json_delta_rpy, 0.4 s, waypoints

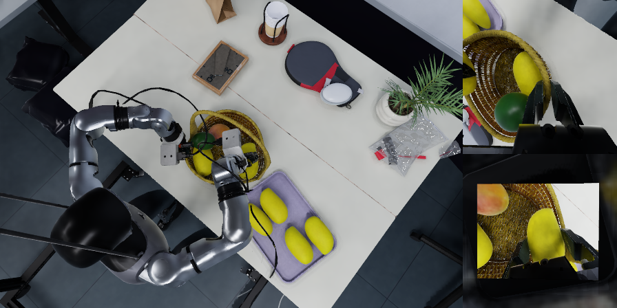R 371 -78 106, 51 0 -86, 67 -63 40, 57. L 264 70 74, -5 -45 -89, -59 73 -34, 11. Camera 146 -216 1075, 20 18 -96, 65 -76 0

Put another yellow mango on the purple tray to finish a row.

{"right": {"position": {"x": -27.7, "y": -11.1, "z": 37.7}, "rotation": {"roll": -0.6, "pitch": 2.4, "yaw": 7.8}, "grip": 0.21}, "left": {"position": {"x": 0.0, "y": -0.2, "z": 0.0}, "grip": 0.00}}
